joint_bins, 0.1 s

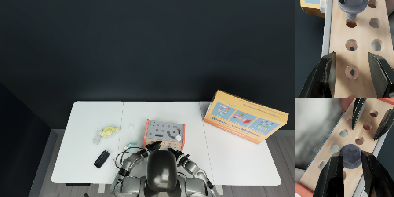R joints 9 -35 12 -45 -67 -16 37, 225 -59 128, 67 57 -47, 21 46 86, 21. L joints -8 32 -16 -13 55 -31 -10, 266 4 120, 57 -81 -12, -18 2 -98, 39. Camera -118 45 1172, 57 4 -82, 4 -100 -2

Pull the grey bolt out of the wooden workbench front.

140 122 117 136 135 121 104 0 128 128 128 128 128 128 128 122
